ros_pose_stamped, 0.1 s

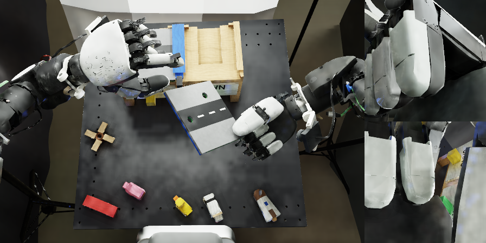R 357 -69 178, 1 84 54, 21 -53 82, 7, tips 40 88 65, 40 56 69, 22 74 4, 36 74 -10, 49 73 -28. L 452 38 225, -15 -84 -52, 21 -54 81, 36, tips 24 -101 84, 23 -39 86, 23 -73 23, 39 -70 12, 57 -68 2. Camera 129 -10 839, 35 4 -94, 0 -100 -5
right_pose: {position: {x: 0.3570, y: -0.0687, z: 0.1778}, orientation: {x: -0.057, y: -0.474, z: -0.874, w: 0.091}}
right_gripper: {position: 0.0068}
right_thumb: {thumb_x: 0.0396, thumb_y: 0.0879, thumb_z: 0.0647}
right_index: {index_x: 0.0405, index_y: 0.0559, index_z: 0.0694}
right_middle: {middle_x: 0.0222, middle_y: 0.0742, middle_z: 0.0040}
right_ring: {ring_x: 0.0363, ring_y: 0.0735, ring_z: -0.0105}
right_little: {little_x: 0.0487, little_y: 0.0729, little_z: -0.0279}
left_pose: {position: {x: 0.4515, y: 0.0376, z: 0.2249}, orientation: {x: 0.869, y: 0.057, z: -0.120, w: 0.477}}
left_gripper: {position: 0.0355}
left_thumb: {thumb_x: 0.0245, thumb_y: -0.1014, thumb_z: 0.0843}
left_index: {index_x: 0.0232, index_y: -0.0391, index_z: 0.0860}
left_middle: {middle_x: 0.0233, middle_y: -0.0727, middle_z: 0.0229}
left_ring: {ring_x: 0.0395, ring_y: -0.0701, ring_z: 0.0125}
left_little: {little_x: 0.0568, little_y: -0.0675, little_z: 0.0021}

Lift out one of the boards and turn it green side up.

right_pose: {position: {x: 0.3570, y: -0.0687, z: 0.1778}, orientation: {x: -0.056, y: -0.473, z: -0.874, w: 0.092}}
right_gripper: {position: 0.0000}
left_pose: {position: {x: 0.4429, y: 0.0316, z: 0.2230}, orientation: {x: 0.867, y: 0.053, z: -0.125, w: 0.479}}
left_gripper: {position: 0.0420}
left_thumb: {thumb_x: 0.0245, thumb_y: -0.1008, thumb_z: 0.0842}
left_index: {index_x: 0.0233, index_y: -0.0397, index_z: 0.0859}
